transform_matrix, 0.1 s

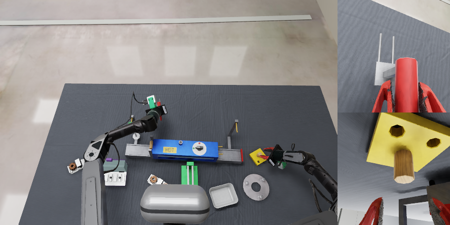R 446 -490 78, 37 44 -82, -77 64 -1, 42. L 680 71 187, 74 -16 -65, 9 -94 34, 19. Camera 62 -3 1261, 48 2 -88, -1 -100 -2
right matrix: -0.519 -0.770 0.371 0.446 -0.632 0.638 0.441 -0.490 -0.576 -0.006 -0.818 0.078; gripper: 0.042
left matrix: 0.664 0.089 0.742 0.680 0.308 -0.937 -0.163 0.071 0.681 0.337 -0.650 0.187; gripper: 0.019

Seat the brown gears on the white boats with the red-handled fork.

right matrix: -0.519 -0.770 0.371 0.446 -0.632 0.638 0.441 -0.490 -0.576 -0.006 -0.817 0.078
left matrix: 0.657 0.098 0.747 0.688 0.317 -0.935 -0.156 0.071 0.684 0.339 -0.646 0.181; gripper: 0.000
